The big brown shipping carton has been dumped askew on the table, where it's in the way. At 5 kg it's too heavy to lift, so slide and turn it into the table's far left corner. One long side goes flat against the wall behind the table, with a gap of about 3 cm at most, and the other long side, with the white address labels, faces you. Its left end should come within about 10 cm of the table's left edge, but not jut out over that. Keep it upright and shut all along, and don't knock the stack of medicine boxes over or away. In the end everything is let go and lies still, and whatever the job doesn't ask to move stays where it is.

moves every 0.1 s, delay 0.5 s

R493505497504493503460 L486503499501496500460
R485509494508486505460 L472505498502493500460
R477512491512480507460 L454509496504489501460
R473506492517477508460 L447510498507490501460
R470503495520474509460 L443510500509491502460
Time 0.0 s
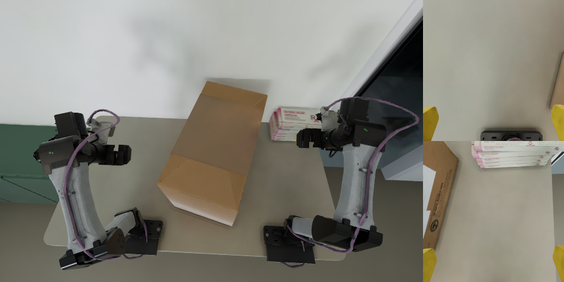C558 R593661349500588547600503495095 L416662337500588547600502496095

R469504497520473509474 L441509503510492503475
R467505497520472509491 L438508505510492503492
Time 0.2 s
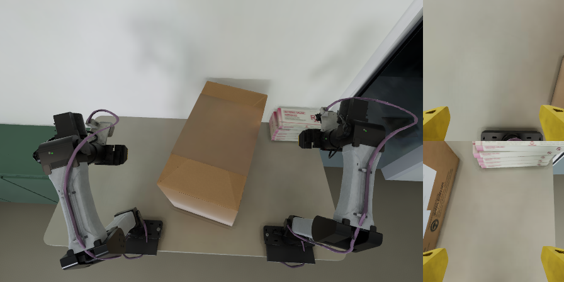C558 R593662349499588547600503496075 L415662336500588547600502497075

R466504497520472510500 L435508506510491504500
R465503495520472510500 L433508505511490504500
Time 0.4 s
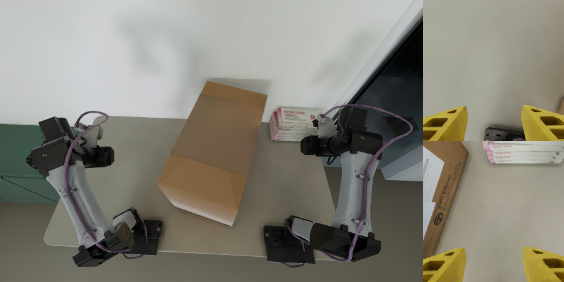C558 R590667346491587549600508505036 L404664334493588546599502511035

R465502494521472510500 L433508504511489505500
R463503492521472510500 L431508504511488505500
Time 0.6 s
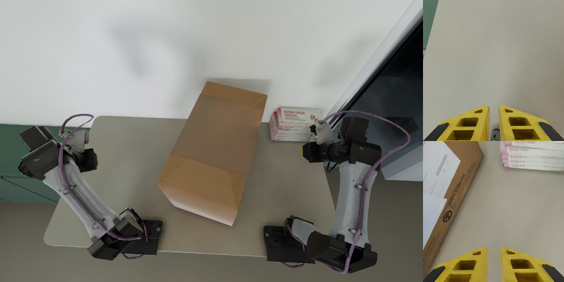C558 R587668344484583553599511513009 L397666332489588547598502519008

R463503491521472510500 L430507504511488505500
R462503489521472510500 L431506503511487505500
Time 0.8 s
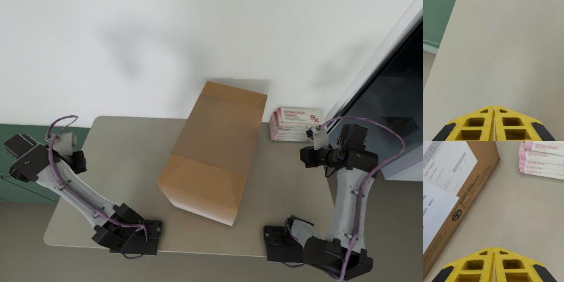C558 R583672343471577557595515528000 L384669330484586548595502530000

R462503489521473511500 L433506502510486504500
R461503487521473511500 L445502502510488504500
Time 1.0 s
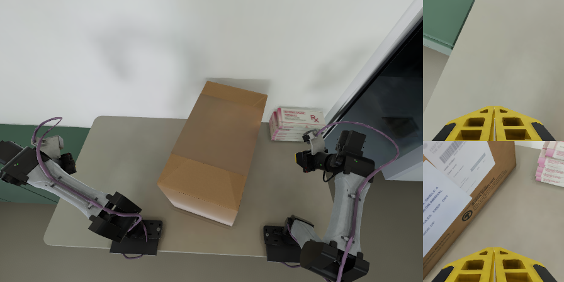C558 R578674342461571558590517539000 L374671329479584549593501538000

R460503486521473511500 L454499503509490504500
R457502484521473512500 L470492503508494505500
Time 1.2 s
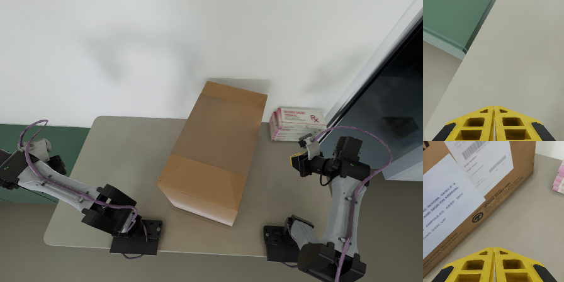C558 R575676341453567558586518548000 L366673329475583550590501543000

R455503483520474512500 L481489504506497504500
R451504481520476512500 L489488504505499503500
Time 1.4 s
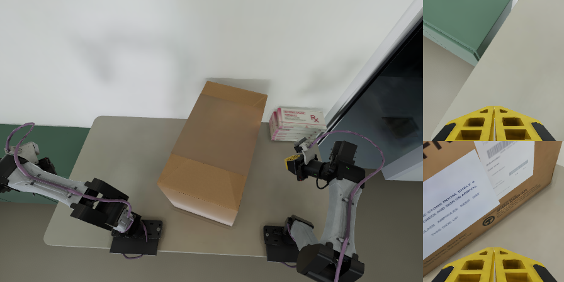C558 R570679339443560556578518560000 L355676328471581550587501549000

R447504481519477512500 L492490504505499503500
R452501484515483511500 L494492503504499502500
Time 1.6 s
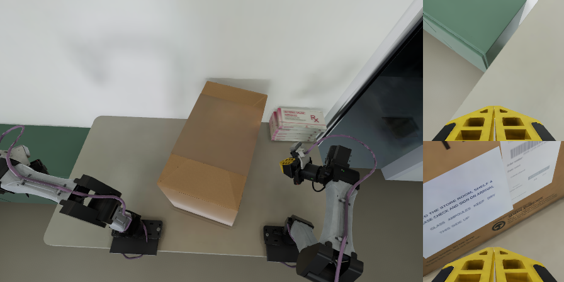C558 R564682337432551552567516572000 L345679327466580550582500557000

R458496491510489510500 L495494503504500501500
R469490500506496508500 L496495503504500501500
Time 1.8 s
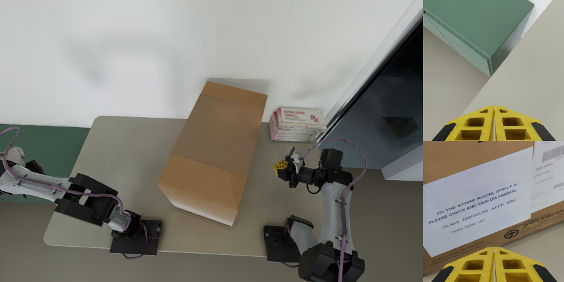C558 R558685334423544546556513581000 L341680327463579550580500559000

R476489506503501505500 L496494503504500501500
R483489509502504503500 L496495503504500501500
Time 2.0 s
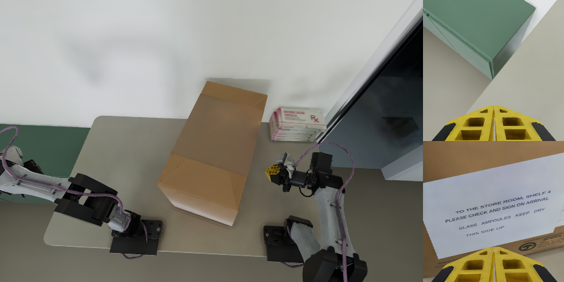C558 R550688330416538538544508589000 L340679327462578550580500560000

R485493509500505502500 L496495503503500501500
R489493507501504502500 L496495503503500501500
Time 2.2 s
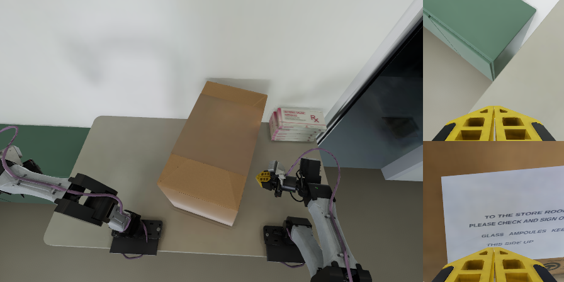C558 R542691326410532531534503594000 L340678327462577550580501560000

R492493507502502502500 L496495502503500501500
R496493507503502502500 L496495502503500501500
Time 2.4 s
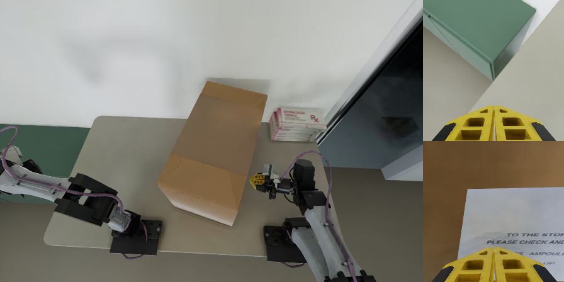C558 R537690324408527528529500596000 L340678327462577550580500560000

R496493506504501502500 L496495503503500501500
R496493506504501502500 L496495503503500501500
